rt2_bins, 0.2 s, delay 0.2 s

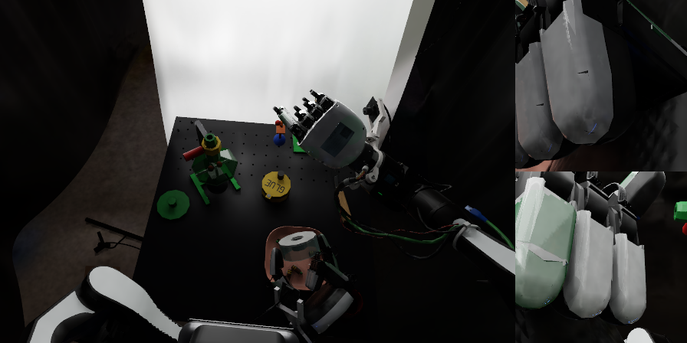R 547 -51 237, 34 78 -53, -1 -56 -83, 30, tips 38 100 70, 40 44 75, 24 75 5, 40 72 -8, 55 71 -20. L 361 -89 78, 92 34 -20, 36 -93 6, 71, tips 15 -120 83, 15 -24 86, 14 -73 18, 31 -74 7, 48 -74 -3. Camera 138 -16 740, 51 3 -86, 7 -100 1

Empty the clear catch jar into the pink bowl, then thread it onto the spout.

0 128 128 128 128 128 128 159 128 128 128 128 128 128 128 128 128 128 128 128 128 128 128 129 129 129 127 128 128 183 128 128 128 128 128 128 128 128 128 128 128 128 128 128 128
